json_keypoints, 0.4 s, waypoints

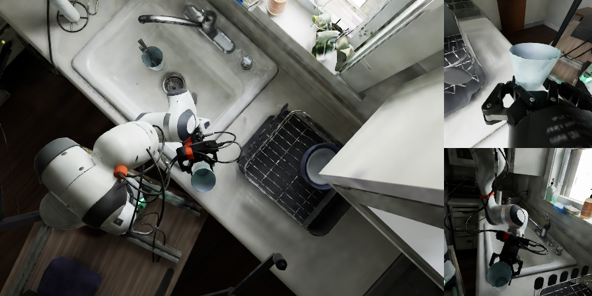R 205 -246 264, -61 -51 -60, -65 76 2, 70. Camera 274 -294 1629, 3 2 -100, 42 -91 0
{"arm": {"points": [279.1, -184.2, 336.0, 234.8, -280.0, 263.2, 175.8, -211.8, 265.3]}}

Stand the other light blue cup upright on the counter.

{"arm": {"points": [298.5, -177.3, 278.7, 230.3, -272.5, 242.6, 197.0, -235.7, 242.7]}}
